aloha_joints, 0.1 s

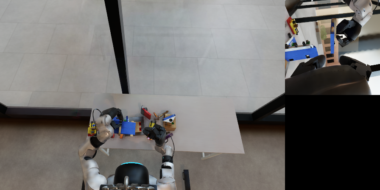R joints -17 -9 -6 32 -71 -65 -69, 282 -59 196, 39 91 13, 5 -16 99, 29, tips -20 70 129, -22 105 124, -51 43 53. L joints -59 37 -32 -14 46 72 -78, 306 74 239, -29 -55 -78, 96 -16 -24, 20, tips 19 69 125, 15 91 124, 47 33 51. Camera 31 -30 1110, 45 -1 -89, 0 -100 2
[-1.034, 0.640, -0.563, -0.245, 0.807, 1.261, -1.366, 0.21, 0.019, 0.069, 0.125, 0.015, 0.091, 0.124, 0.047, 0.033, 0.051, -0.289, -0.155, -0.098, 0.560, -1.244, -1.141, -1.196, 0.29, -0.020, 0.070, 0.129, -0.022, 0.105, 0.124, -0.051, 0.043, 0.053]

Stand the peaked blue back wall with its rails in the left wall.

[-1.063, 0.607, -0.593, -0.239, 0.792, 1.275, -1.358, 0.00, 0.019, 0.069, 0.125, 0.015, 0.091, 0.124, 0.047, 0.033, 0.051, -0.303, -0.128, -0.076, 0.570, -1.291, -1.116, -1.235, 0.27, -0.020, 0.070, 0.129, -0.022, 0.105, 0.124, -0.051, 0.043, 0.053]
